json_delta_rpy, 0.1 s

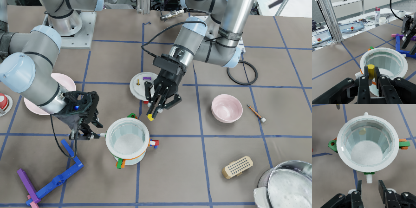R 588 -136 127, 7 41 -91, 98 -17 -1, 34. L 549 39 178, 79 -43 -44, -52 -85 -9, 14. Camera 876 14 801, -50 5 -86, 1 100 5

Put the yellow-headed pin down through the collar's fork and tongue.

{"right": {"grip": 0.38}, "left": {"position": {"x": -5.2, "y": -7.7, "z": -2.9}, "rotation": {"roll": -1.9, "pitch": -1.3, "yaw": -0.8}, "grip": 0.00}}
